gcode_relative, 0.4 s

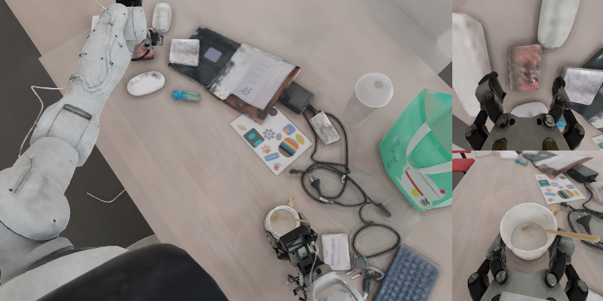R 385 7 43, 16 92 -36, 99 -17 1, 90. L 403 687 41, 23 34 -91, 83 -56 0, 101. Camera 200 10 1035, 18 24 -95, 79 -61 0

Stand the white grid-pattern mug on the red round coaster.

T1 G91 G1 X0.7 Y1.1 Z1.4 A0.2 B-0.2 C0.0 S119.8
T2 G91 G1 X-2.5 Y1.5 Z-11.2 A0.0 B0.0 C-0.9 S100.7
